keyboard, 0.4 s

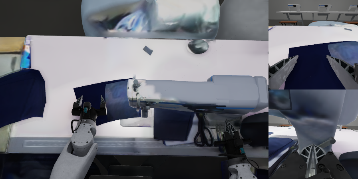R 378 1052 187, -6 21 98, 100 0 7, 0. L -186 1103 303, -2 51 86, 100 0 2, 82. Camera 1112, 0 95 30, 100 0 0

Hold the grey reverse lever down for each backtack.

L> s6
